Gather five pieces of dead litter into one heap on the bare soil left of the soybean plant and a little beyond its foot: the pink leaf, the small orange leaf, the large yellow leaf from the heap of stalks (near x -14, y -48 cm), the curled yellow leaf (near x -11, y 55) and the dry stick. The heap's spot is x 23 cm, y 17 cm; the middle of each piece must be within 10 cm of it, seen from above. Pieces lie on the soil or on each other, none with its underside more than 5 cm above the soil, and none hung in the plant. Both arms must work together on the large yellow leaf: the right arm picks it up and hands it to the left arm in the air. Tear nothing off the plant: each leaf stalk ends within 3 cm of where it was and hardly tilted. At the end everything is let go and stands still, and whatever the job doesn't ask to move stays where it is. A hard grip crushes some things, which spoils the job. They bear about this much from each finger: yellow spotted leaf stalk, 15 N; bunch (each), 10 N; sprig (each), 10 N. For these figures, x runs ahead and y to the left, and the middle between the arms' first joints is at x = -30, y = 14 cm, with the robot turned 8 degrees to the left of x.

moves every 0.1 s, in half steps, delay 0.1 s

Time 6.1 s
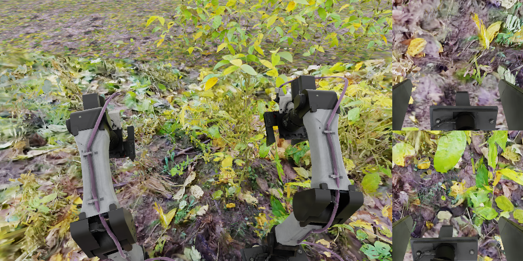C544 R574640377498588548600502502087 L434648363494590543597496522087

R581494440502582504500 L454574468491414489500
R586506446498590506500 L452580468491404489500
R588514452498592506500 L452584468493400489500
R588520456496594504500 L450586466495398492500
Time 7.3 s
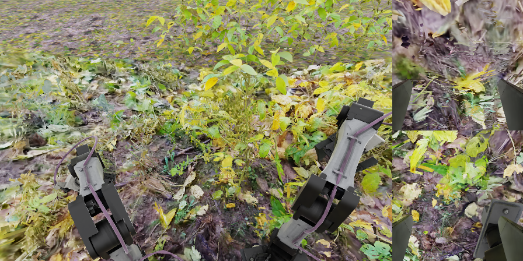C544 R616653356537593504520496402087 L413696349475597500490498600087

R602546480494596494500 L455624457494400498500
R604546484497598492500 L463620455494420500500
R603540490499598488500 L469608458496436500500
R603536490501598484500 L479582464496460502500
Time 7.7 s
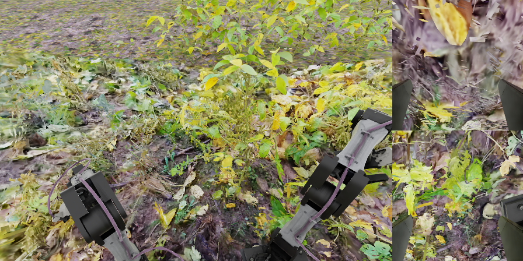C544 R631664354531593481473490404087 L406716344479597488450500587087

R603538490501600482500 L486562469496474502500
R604546484499600480500 L494536477496486502500
R604554482500600478500 L495518482496490500500
R603566470498598476500 L495508486496492500500
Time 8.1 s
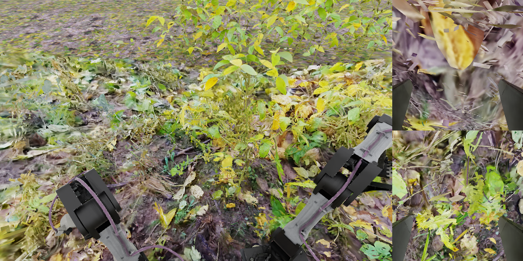C544 R645674352521592466431489428087 L405723342480597486443500582087

R601576461496594474500 L495506488496494502500
R585576458496578476500 L495506490496494502500
R573570457496562478500 L495506490496496502500
R547554461495540482500 L497504490
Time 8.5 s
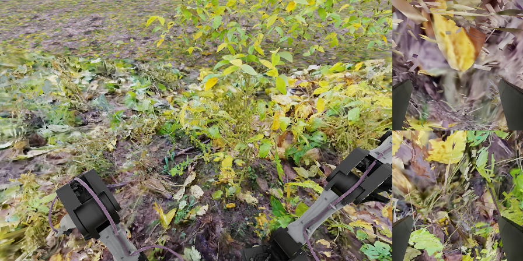C544 R657688347512590457408494462087 L405724341480597485442500581087

R527548462495526490500 L499502492
R514530473494514494500 L498502496
R509514481494510496500
R509504485494506496500
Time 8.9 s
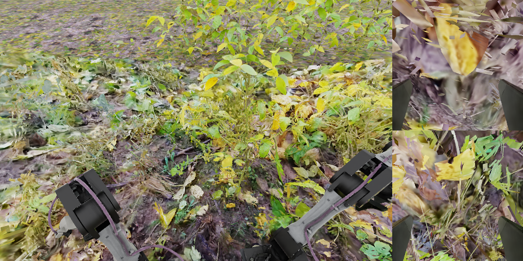C544 R659693344510589456405496470087 L405724340480597484441501581087

R509502487494506496500
R509502487494504496500
R511502487494504496500
R507502488496504498500
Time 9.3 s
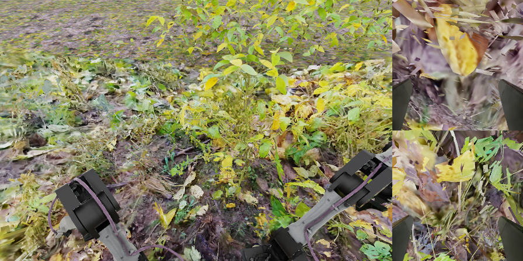C544 R660693343511589455404497471087 L404724340480597484441501581087

R507504492
R504504496
hold
hold
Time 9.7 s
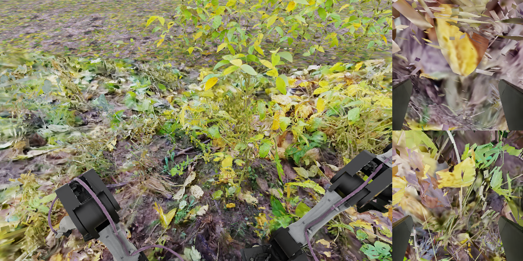C544 R660694342510588454404497473087 L404724340480597484441501581087

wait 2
L502518506500494500500
L501540510500490498500
L504538506500492498500
L506538504500492498500
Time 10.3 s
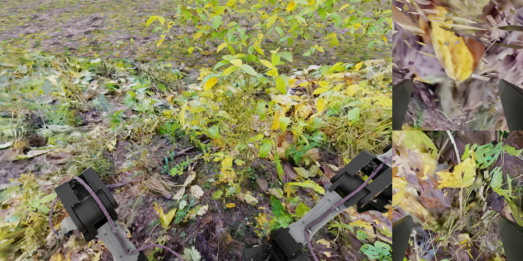C544 R661694342510588454404497473087 L404729341480597483438501579087

L504536504500494498500
L506542504500494498500
L508536501
L506530498
